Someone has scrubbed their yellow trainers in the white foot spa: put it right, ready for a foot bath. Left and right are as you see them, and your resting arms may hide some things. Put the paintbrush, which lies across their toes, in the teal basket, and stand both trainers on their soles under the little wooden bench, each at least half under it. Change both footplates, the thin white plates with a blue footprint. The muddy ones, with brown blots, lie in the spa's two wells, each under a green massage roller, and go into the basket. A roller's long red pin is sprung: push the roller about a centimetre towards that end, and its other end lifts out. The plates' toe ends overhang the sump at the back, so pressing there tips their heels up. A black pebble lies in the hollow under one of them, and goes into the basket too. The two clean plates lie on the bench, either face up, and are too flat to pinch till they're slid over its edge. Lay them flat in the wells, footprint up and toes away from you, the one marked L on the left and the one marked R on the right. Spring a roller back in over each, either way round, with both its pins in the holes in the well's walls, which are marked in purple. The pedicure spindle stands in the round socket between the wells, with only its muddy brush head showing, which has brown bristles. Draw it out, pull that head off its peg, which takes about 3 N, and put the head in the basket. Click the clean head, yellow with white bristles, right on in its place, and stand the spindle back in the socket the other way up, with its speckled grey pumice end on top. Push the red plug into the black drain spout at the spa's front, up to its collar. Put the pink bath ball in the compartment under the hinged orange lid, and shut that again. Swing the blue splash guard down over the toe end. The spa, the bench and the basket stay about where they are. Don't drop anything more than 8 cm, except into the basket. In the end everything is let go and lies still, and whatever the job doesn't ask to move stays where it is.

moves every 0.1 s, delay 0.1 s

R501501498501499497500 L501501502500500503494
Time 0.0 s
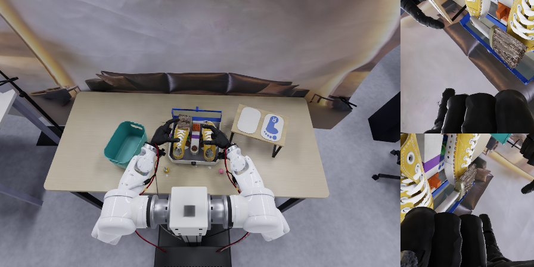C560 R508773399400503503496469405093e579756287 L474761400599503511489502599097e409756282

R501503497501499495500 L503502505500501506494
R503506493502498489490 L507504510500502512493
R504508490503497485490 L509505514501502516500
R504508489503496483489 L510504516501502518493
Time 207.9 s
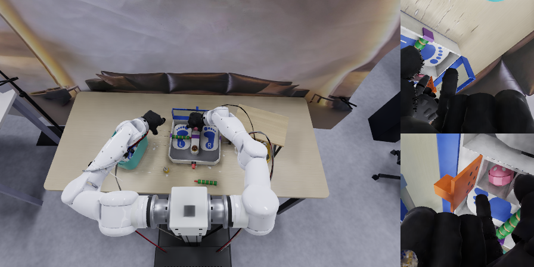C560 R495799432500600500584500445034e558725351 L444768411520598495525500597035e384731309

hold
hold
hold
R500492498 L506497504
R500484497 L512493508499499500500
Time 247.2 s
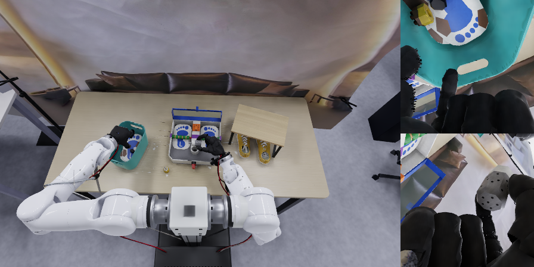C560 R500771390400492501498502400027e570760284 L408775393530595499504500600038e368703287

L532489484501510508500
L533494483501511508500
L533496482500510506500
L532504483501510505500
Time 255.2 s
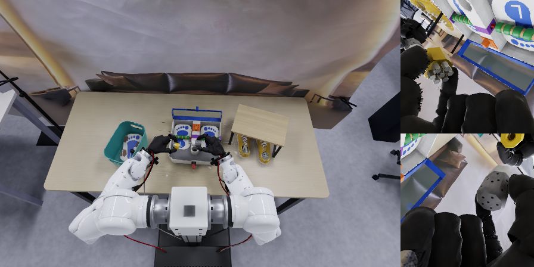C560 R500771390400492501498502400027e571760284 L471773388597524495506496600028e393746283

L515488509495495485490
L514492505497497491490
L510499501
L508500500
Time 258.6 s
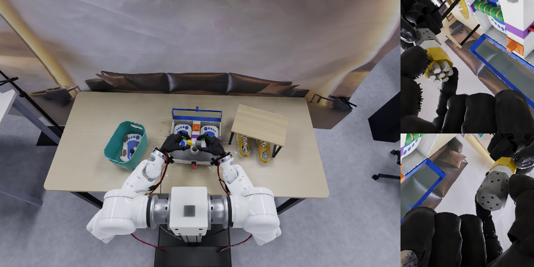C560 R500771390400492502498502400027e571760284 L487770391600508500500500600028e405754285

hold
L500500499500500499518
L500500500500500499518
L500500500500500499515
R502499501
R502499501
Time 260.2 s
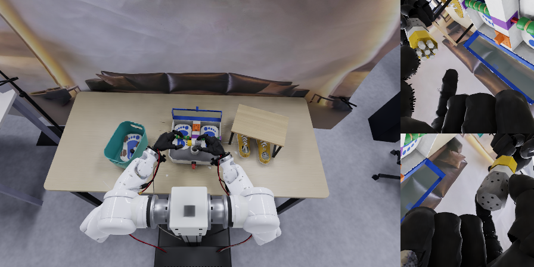C560 R500771390400492501498502400027e571760284 L476769393599511499501500600039e399751285

R499501501501499495490 L475495524504502514500
R499499501502499495490 L478493524504501512500
R498499502503497491490 L480494524504501513500
R498501503504495486490 L480496527504501516500
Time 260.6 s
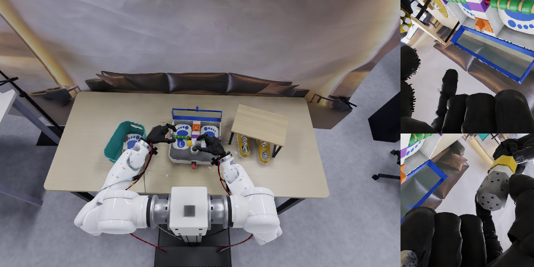C560 R499772390400498500500503400027e572759284 L467768400596527497504497600039e394747291

R499499503504496490490 L484495522503501512500
R498499502504496489490 L491497522503501513500
R496502502504495484490 L494501527504502517500
R497500504506494481490 L498498532505502518500
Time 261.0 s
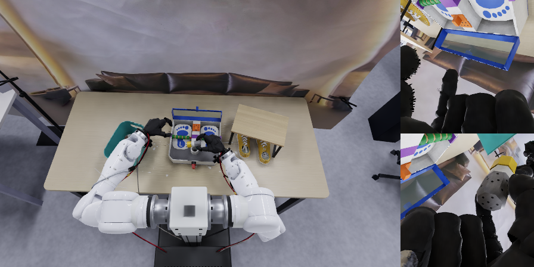C560 R499773391401516495507508401027e576758287 L461767409588547497507494600039e392744299

R497499504506494481490 L502499532504502518500
R497500504506494482490 L509501531504503519500
R497500503506494482490 L513503531504503519500
R497500504505494482490 L518504531504502518500
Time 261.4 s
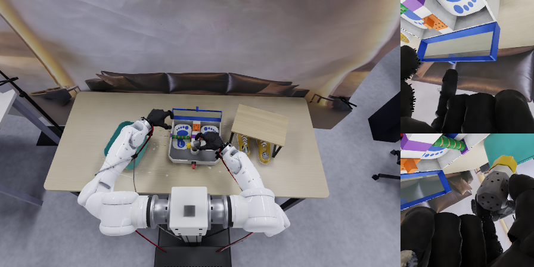C560 R498775392410542489517513402027e580756292 L462768422572569497512492599039e396742312

R496499504505494482490 L520504530504502518500
R496500504506494482490 L523505529504503518500
R497500503506494482490 L524505529504503518500
R498499502504497489490 L515503518503501511500
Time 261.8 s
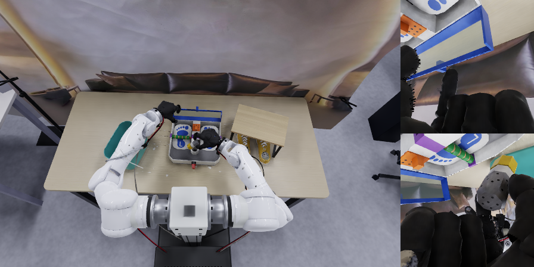C560 R497776393425564487529514405027e583754298 L469771434551586499518491598039e404739326

R498498503504497489490 L515503518503501511500
R498503502504495485490 L517508524503501516500
R497498503504496490490 L517503517502502511500
R497499503504496489490 L516503518502502511500
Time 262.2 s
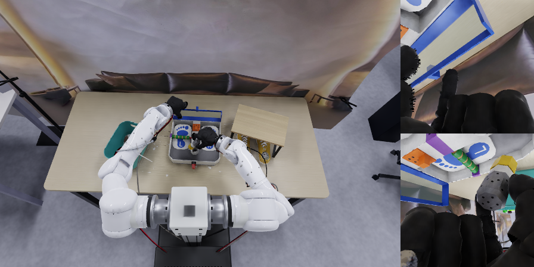C560 R497777394437577487536514408027e585752303 L476773442535594501522491597039e413736336

R498502502504495485490 L514507522502501514500
R498498502504496489490 L516503516502502510500
R497499503504496488490 L509502512502501507500
R498503503505495483490 L506504511501500507500
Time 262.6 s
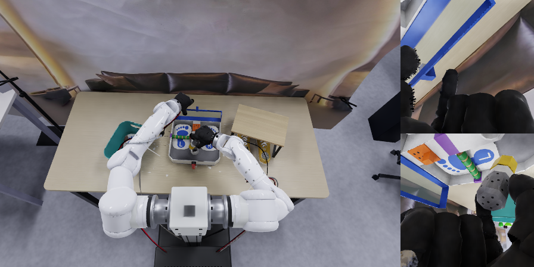C560 R496778395452587488542512410027e585751307 L481775449521598502525492597039e421732343

R496500503506494482490 L505501506501500505500
R494500503506494483490 L501499502
R494501503505494482490
R495502503505494482490
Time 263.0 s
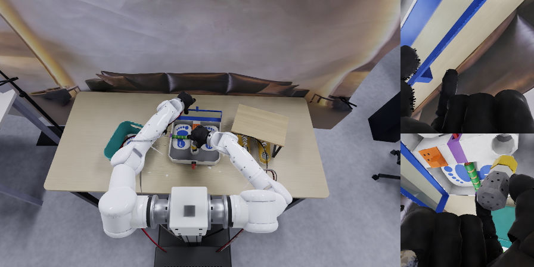C560 R496780396476597493551506414027e583749314 L483776451516599503525493596039e425730345

R495503503505494484490
R495506502504495486490
R497505502503497491490
R498504501502498497490
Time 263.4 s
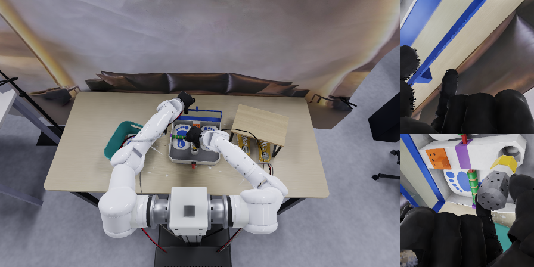C560 R494782397497600498557500418027e580748320 L482776451515599503525493597039e425730345

R500505501
R501508500
R502509500
R501508499
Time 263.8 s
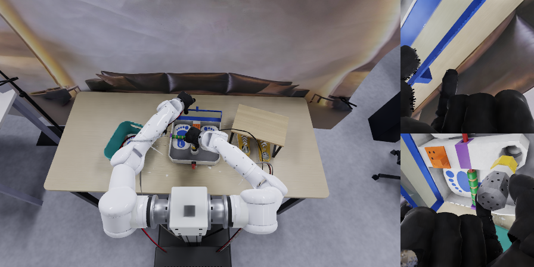C560 R494784397498600500558501419027e580748320 L482776451515599503525493597039e425730345

R501504500
R501502500
hold
hold
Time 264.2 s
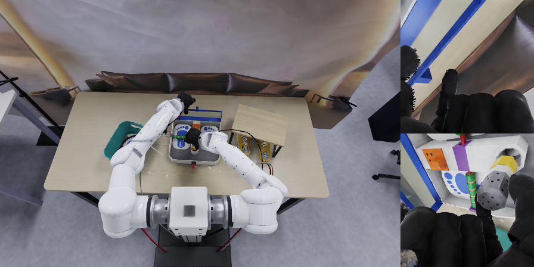C560 R494785397498600499558501419027e580748320 L482776451515599503525493597039e425730345

R501503499
R501505499
R501508498
R501509499
R501508499
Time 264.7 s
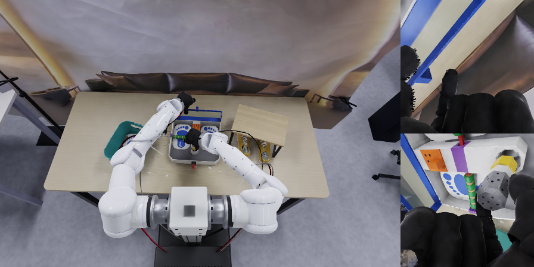C560 R494787397498600500558501419027e580749320 L482776451515599503525493597039e425730345

R501506500
R500504500
R499503500
R499502498
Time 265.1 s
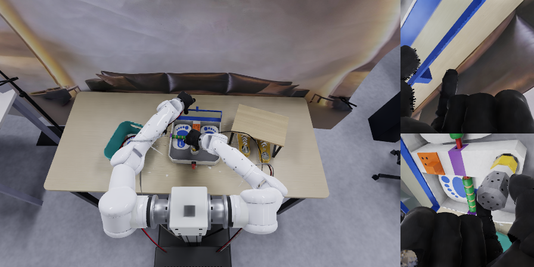C560 R494789397498600500558501419027e580749319 L482776451515599503525493597039e425730345

R499501497
R501501498
R503501500
R503501502
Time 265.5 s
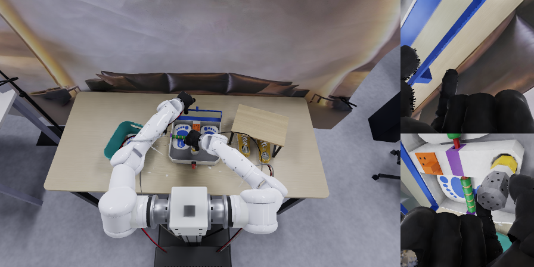C560 R494789396498600499558501419027e580749319 L482776451515599503525493597039e425730345

R501501503
R499501503
R497500502
R497499500
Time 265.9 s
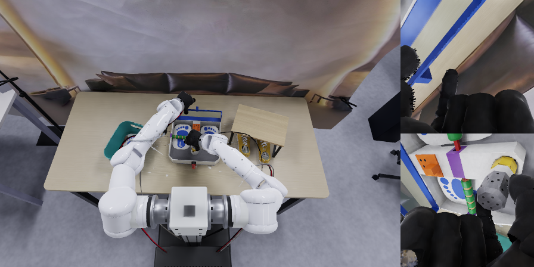C560 R494790397498600499558500419027e580749319 L482776451515599503525493597039e425730345

R499499498
R501500498
R502501499
R502501500
